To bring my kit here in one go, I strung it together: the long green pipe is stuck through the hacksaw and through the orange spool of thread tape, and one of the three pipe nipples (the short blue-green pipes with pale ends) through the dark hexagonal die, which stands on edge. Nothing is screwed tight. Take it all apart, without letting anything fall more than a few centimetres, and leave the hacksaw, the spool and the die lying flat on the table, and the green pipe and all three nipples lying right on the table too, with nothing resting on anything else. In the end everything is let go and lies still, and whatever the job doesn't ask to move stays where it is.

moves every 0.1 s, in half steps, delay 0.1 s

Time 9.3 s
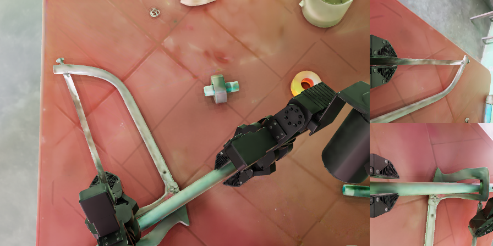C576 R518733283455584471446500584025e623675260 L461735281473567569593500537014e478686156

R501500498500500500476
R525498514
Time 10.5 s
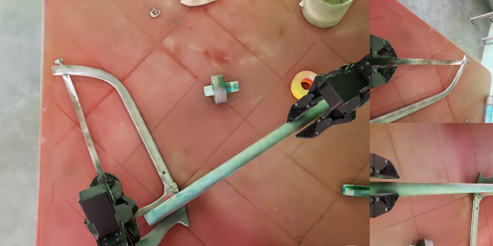C576 R555728307454584471446500584025e641657261 L461735281472567569593500537014e475686156

R607506541500500500490 Le481498500
R576512506495490503490 L502510501e479498500
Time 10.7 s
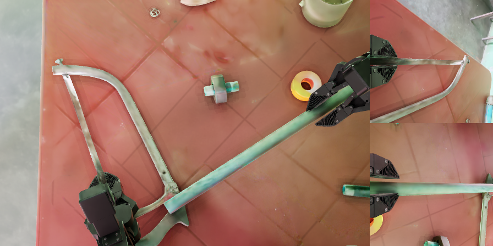C576 R564728312454584471445499584025e642654260 L461735281472567569593500537014e474686156

R543512478494484506490 L499520502
R491528455493480510490 L501530498
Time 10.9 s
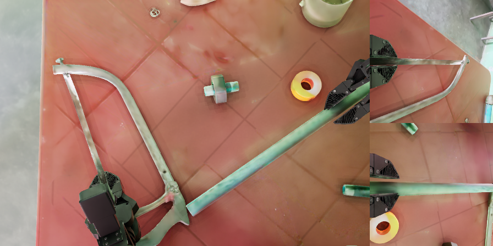C576 R571729311454583467441500581025e643653260 L461736281473566570593499537014e473685155

R461544445491480510490 L501534496
R465552457494486506490 L502522494
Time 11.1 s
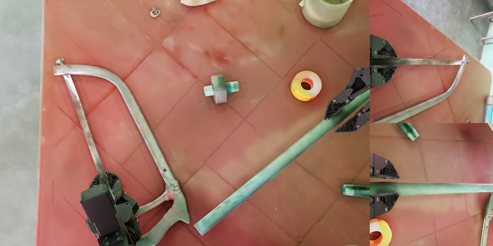C576 R570733306454580461436500577025e642655261 L461738282472566570593499537014e473685155

R487550483 L504510495
R497530497500500500524 L503506497498502499529
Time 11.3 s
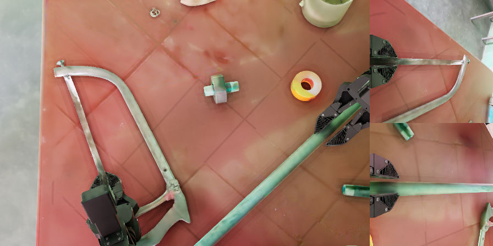C576 R568738302455579458432501574025e639658261 L461740282472566570593500537014e473685155

R496510501500500500524 L503506497498502499529
R497500503502500501521 L501504496498500499525
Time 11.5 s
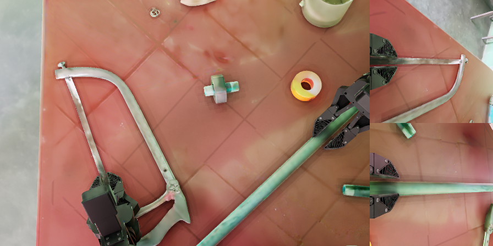C576 R567741302455579458432501574033e638660261 L461740282473566570593500537025e472685155

R499500502502500501509 L501504496498500499509
L506482483
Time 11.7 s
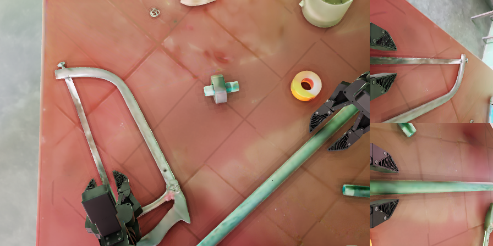C576 R567741302455579458432500574046e638660261 L461740281473567570593500537041e472685155

L511460472
L503436459
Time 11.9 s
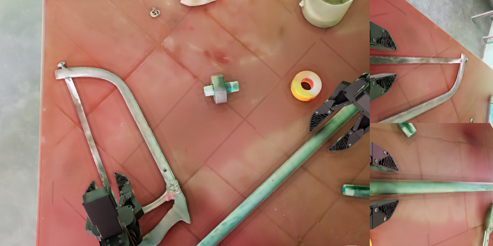C576 R567741302455579458432500574048e638660261 L462737280473567569593500536042e472685154

L493424449
L476428450
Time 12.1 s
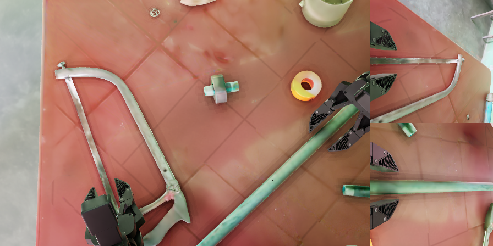C576 R567741302455579458432500574048e638660261 L463731275474567569593499536042e472683150

L466436455
L467452466
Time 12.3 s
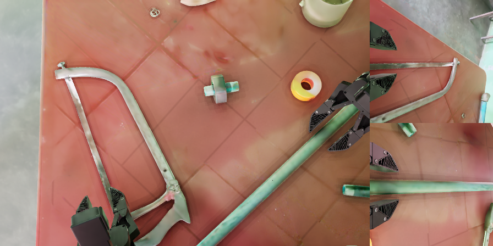C576 R567741302455579458432500574048e638660261 L461723271474567570593499536042e472680146

L473464474
L486484485
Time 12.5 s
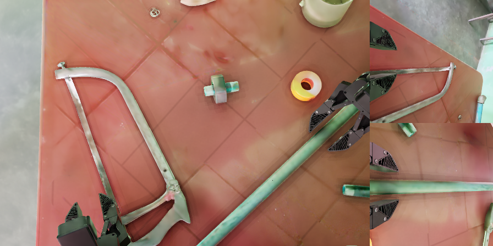C576 R567741302455579458432500574048e638660261 L458719268474567570593499536042e471679144

L494494494
hold
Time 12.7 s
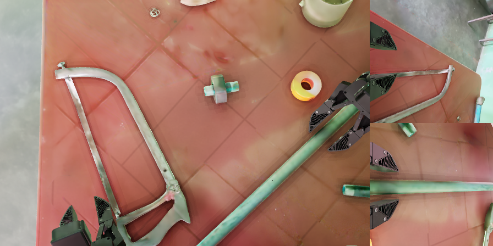C576 R567741302455579458432500574048e638660261 L457717267473567570593500536042e471678143

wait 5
R509470511497502501500
R515438524497504503500
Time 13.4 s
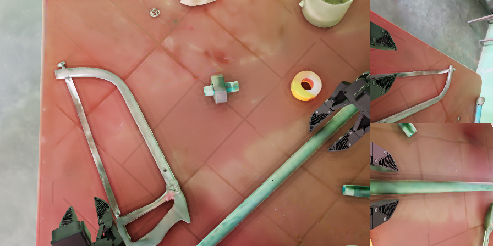C576 R567740302454578458433500574048e639659261 L457717266473567569593500536042e471678143

R482434549493522515500
R442444563487538527500
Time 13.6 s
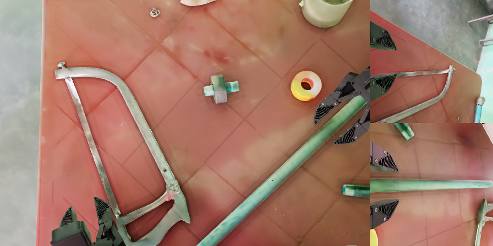C576 R567733306450576459436499577048e639658262 L457717266473567569593500536042e471678143

R417470568484546535500
R407488573484548537500
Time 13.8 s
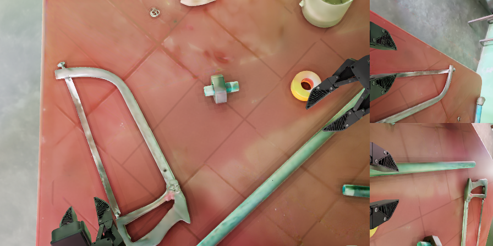C576 R560728312436568463448497585048e637661261 L457717266473567569593500536042e471678143

R403510567482546536500
R403520565484542535500
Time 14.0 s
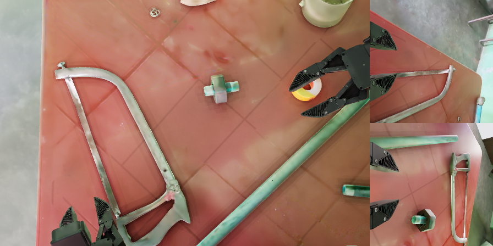C576 R551728320422556472464497593048e632667260 L457717266473567569593500536042e471678143

R425520549488530525500
R446516537492522518500
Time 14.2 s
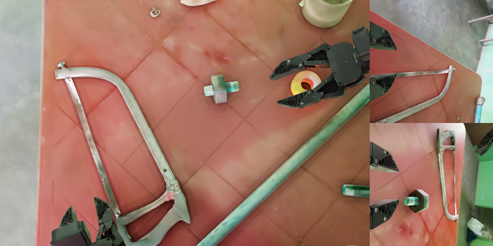C576 R542730326413546481478499598048e625673260 L457717266473567569593500536042e471678143

R472506522497512510500
R490502505
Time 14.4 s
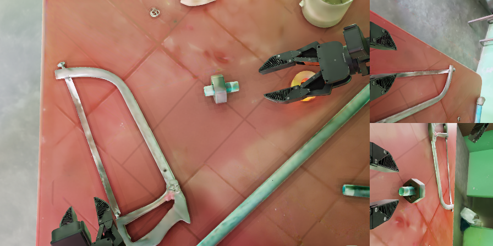C576 R537731329410541486485500599048e621676260 L457717266473567569593500536042e471678143

hold
hold
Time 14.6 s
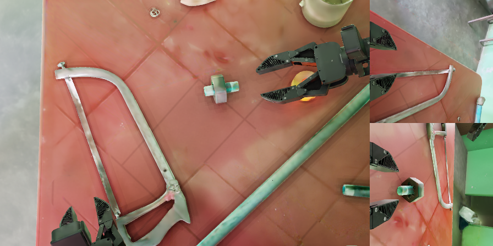C576 R537732329409540487485500599048e620676260 L457717266473567569593500536042e471678143

hold
R477510499
R455520496
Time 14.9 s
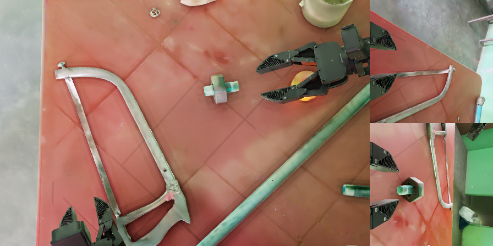C576 R536732329409540487485500599048e619677260 L457717266473567569593500536042e471678143

R444522492
R447520494
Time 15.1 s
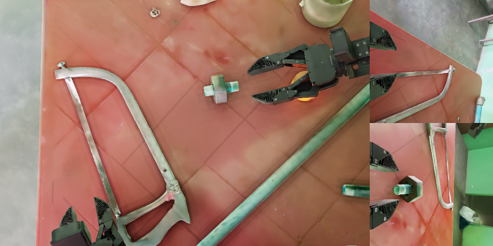C576 R531734329409540487486500599048e617678261 L457717266473567569593500536042e471678143

R458518495
R462516494
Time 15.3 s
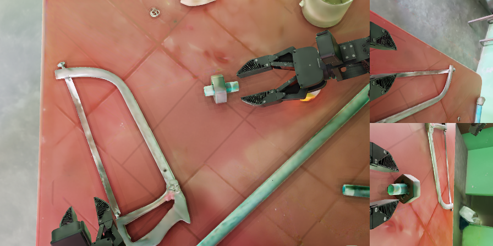C576 R526736328409540487485500599048e614679261 L457717266473567569593500536042e471678143

R480508498500500500460
R492500499500500500460
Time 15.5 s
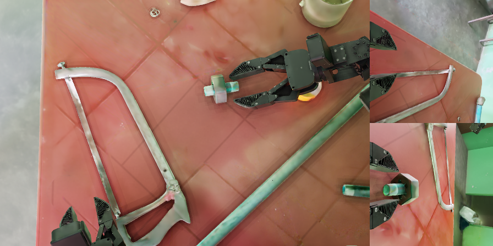C576 R523737328409540487485500599043e612680262 L457717266473567569593500536042e471678143

R500500500500500500462
R500500500500500500481
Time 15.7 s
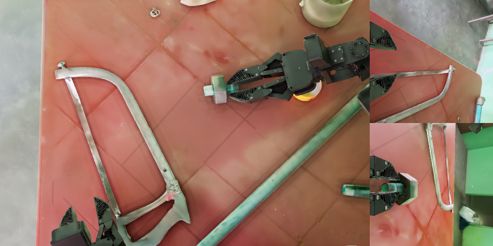C576 R523738328409540487486500599020e611680262 L457717266473567569593500536042e471678143

R502500501500500500481
R500500500500500500481
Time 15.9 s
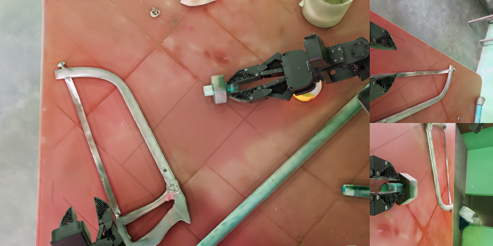C576 R523738328409540487486500599020e611680262 L457717266473567569593500536042e471678143

R479492506501492498490
R458484512501486496490
R437482520505482478490
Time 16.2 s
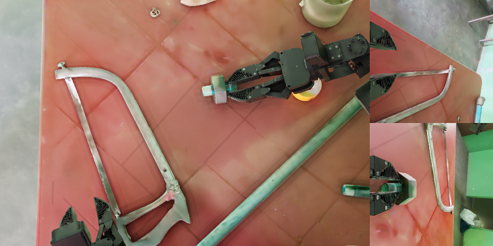C576 R521737328411542484482500598020e610680264 L457717266473567569593500536042e471678143

R426484520510478461490
R444474511517482453490
